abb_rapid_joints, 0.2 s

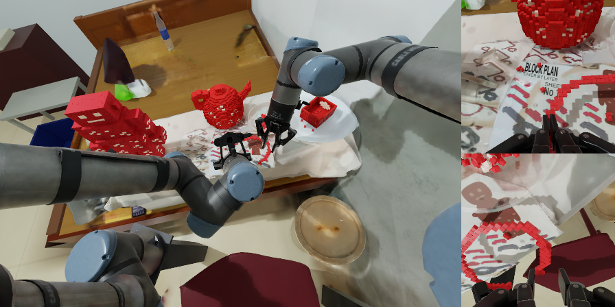R joints 116 -55 77 -89 -71 36, 441 60 91, -48 13 -87, -26 -97 0, 31. L joints -121 -102 -139 -12 125 -55, 386 192 58, 50 37 -78, 51 -86 -8, 5. Camera 121 27 654, 42 25 -88, 27 -95 -14
T_ROB_R: MoveAbsJ [115.9,-54.6,77.3,-88.9,-70.7,36.5], vmax, fine, tool0;
T_ROB_R: g_MoveTo 31.5;
T_ROB_L: MoveAbsJ [-121.2,-102.3,-138.9,-12.4,125.5,-55.1], vmax, fine, tool0;
T_ROB_L: g_MoveTo 5.2;

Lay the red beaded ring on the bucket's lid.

T_ROB_R: MoveAbsJ [116.2,-54.1,78.2,-90.1,-70.8,36.9], vmax, fine, tool0;
T_ROB_R: g_MoveTo 31.9;
T_ROB_L: g_MoveTo 0.2;
